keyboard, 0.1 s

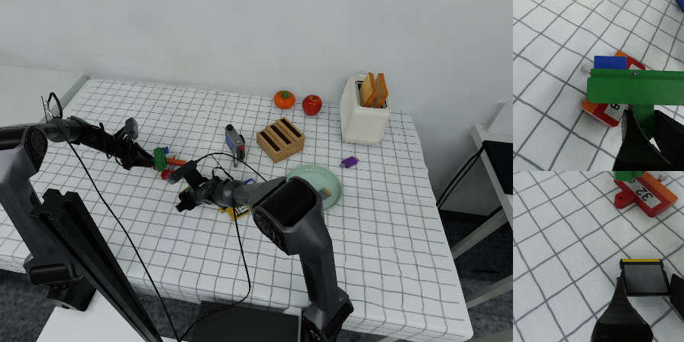R -190 720 486, -48 73 48, 70 -1 71, 45. L -340 708 602, 68 73 11, 31 -15 -94, 20. Camera 766, 0 78 62, 100 -1 0

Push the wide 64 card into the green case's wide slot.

R> d2 r1 s3 k1 q4 x45 L> d1 r3 s4 e1 x20
